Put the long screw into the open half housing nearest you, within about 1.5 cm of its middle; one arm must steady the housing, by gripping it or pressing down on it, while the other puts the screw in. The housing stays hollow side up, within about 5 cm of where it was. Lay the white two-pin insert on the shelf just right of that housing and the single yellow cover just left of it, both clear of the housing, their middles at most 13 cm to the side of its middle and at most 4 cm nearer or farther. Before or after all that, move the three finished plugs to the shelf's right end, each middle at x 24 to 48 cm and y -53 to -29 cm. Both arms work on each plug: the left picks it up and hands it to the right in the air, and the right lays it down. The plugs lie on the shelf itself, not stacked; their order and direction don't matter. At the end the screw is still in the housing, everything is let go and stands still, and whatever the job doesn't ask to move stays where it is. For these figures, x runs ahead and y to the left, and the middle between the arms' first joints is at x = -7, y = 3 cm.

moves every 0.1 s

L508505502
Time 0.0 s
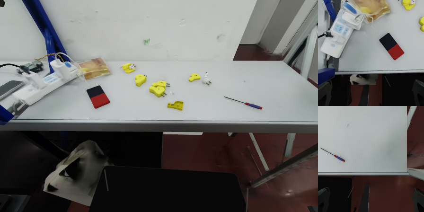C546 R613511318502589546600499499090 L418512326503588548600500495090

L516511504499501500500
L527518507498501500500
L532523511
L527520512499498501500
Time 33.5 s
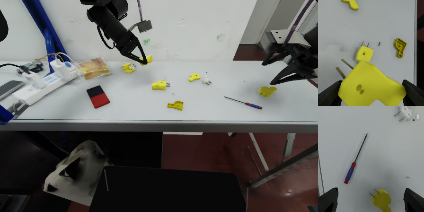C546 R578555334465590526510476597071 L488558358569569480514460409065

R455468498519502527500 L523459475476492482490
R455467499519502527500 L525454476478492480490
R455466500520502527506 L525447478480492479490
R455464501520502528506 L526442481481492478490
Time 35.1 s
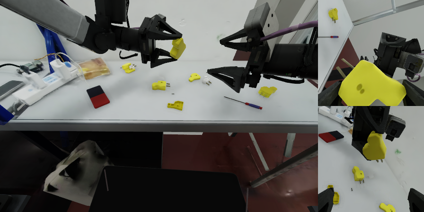C546 R533538327420519557542451576080 L514538340597507479501404472065

R493470509512504514500 L505461497501496489490
R492476508510503513500 L504467497500495490490
R492478506509503512500 L504471496500496491490
R493477506509503512500 L504474496500496492490
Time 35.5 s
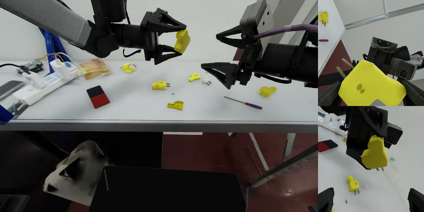C546 R530536328420510559547450573080 L516533339598501481496403477065

R494477506509503511500 L503475497501496492490
R494477506509503511500 L502479498501496492490
R495476506509503511500 L502481498501496493490
R497476505508502510500 L500484499502497494490
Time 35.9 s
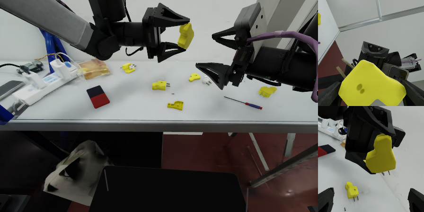C546 R527536329420505559549450571080 L518530339598496483493402479065

R500475505507502509500 L499487500502497496490
R501476504507502508500 L498489500503498496490
R502478504506502507500 L498491500503498497490
R502480504505502506500 L498491500504498497490
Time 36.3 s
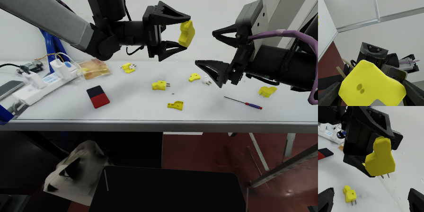C546 R527535329420502560551450570080 L518529339599495484492402480065

R501482504505502505500 L498492500504498497490
R501482503504502505500 L498492500504498497490
R501482504504502505500 L498492500504498497490
R501482503504502505500 L498492500504498497490
R501482503504501505500 L498492500503498497490
R501483503504501505500 L498492500503499498490
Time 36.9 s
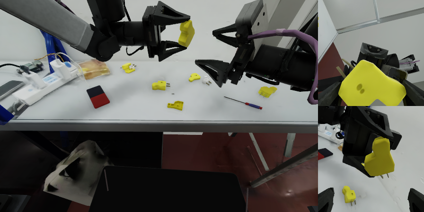C546 R527534329420502560551449569080 L518529339599494485491403479065

R501483503504501505500 L498492499503499498490
R501483503504501505500 L498493499503499498490
R501483503504501505500 L498492499502499498490
R501483503504501505500 L499492499
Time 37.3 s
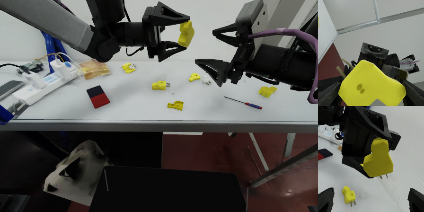C546 R527534330420501560551450569080 L518529339599494485491403479065

R501484502504501505500 L499492500
R501488501503501504500 L499492499
R502492501502501502500 L499492499
R502495501 L499492499
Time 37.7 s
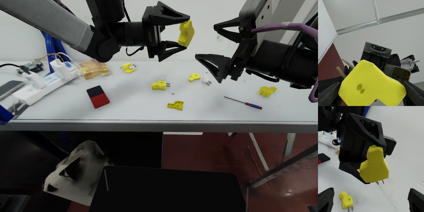C546 R527531330420497560553450568080 L518529339599494485491403479065

R502495501 L499492499
R501496501 L499492499
R502496501 L499493499
R501496501 L499493499
R501495501 L499494499
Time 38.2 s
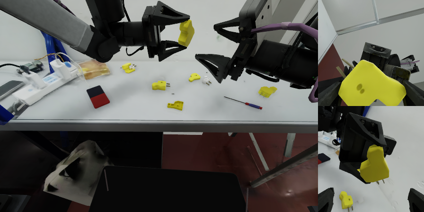C546 R527531330420497560553450568080 L517529339599494485491403478065

R501496501 L499494499
R502496501 L499494499
R502496501 L499494499
R502496501 L499494499
R502496501 L499494499
R502496501 L499494499
R501496500 L499494499
R501496500 L499494499
R501496501 L500496500
R502496501
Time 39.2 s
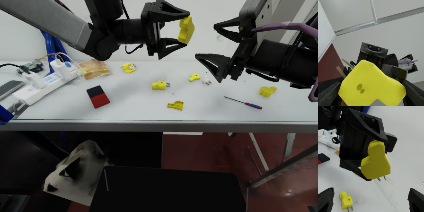C546 R527531330420497560553450568080 L517527339599493485490403477065

R501496501
R501496500
R501496500
R501496501
R502496501
R502496501
R494495507
R487493513
R488495513
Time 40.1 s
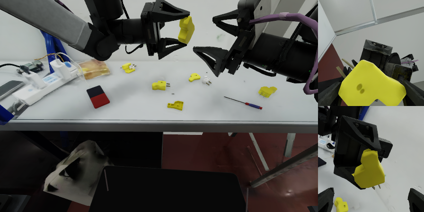C546 R525527333420493560555449566080 L517527339599493485490403477065

R487504512
R487510510497501498500
R486510512497501498500
R490509509497501498500
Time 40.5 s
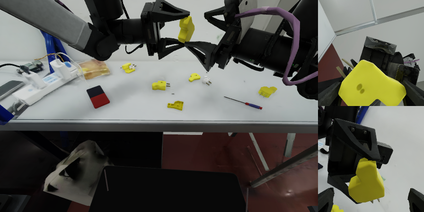C546 R521527336421493560555449566080 L517527339599493485490403477065

R492509507497501498500
R492509506497501498500
R491510507497500498500
R491510507497500498500
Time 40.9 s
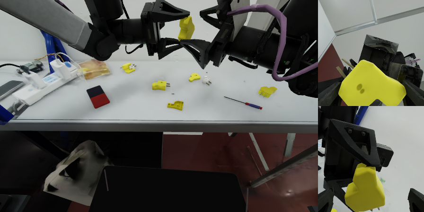C546 R518526338421493561555449566080 L517527339599493485490403477065

R492510507497500498500
R492509506497500498500
R493509504497501498500
R495510503497501498500
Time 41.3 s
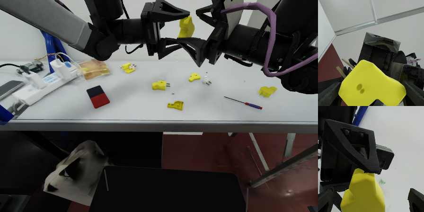C546 R517526339421492560555449566080 L517527339599493485490403477065

R497511502497501498500
R498511502497500497500
R499510501497500498500
R499510501498500498500
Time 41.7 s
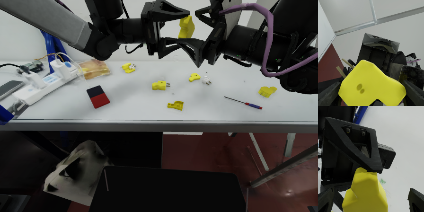C546 R516526339421493561555449566080 L517527339599493485490403477065

R499509501
R499509501498500498500
R499509501
R499509501
R499509501
R499509501
R499509501
R499508501
R499506500
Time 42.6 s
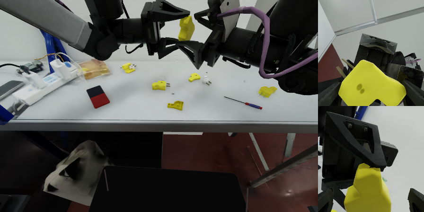C546 R516528340421495561555449567080 L517527339599493485490403477065

R499503500
hold
hold
hold
hold
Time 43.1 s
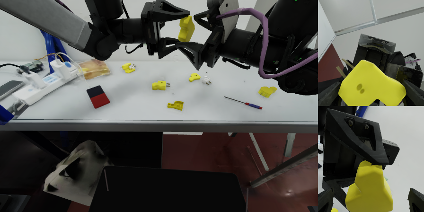C546 R516529340421496561554449567080 L517527339599493485490403477065

R500500500500500500460
R500500500500500500460
R500500500500500500475
R500499500500500500491
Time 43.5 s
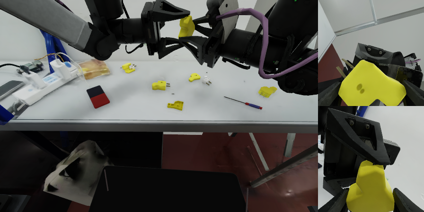C546 R516529340421496561554449567046 L517527339599493486490403477065

R500499500500500500491
R500499500500500500491
L500501500500501500524
L500501500500501500524
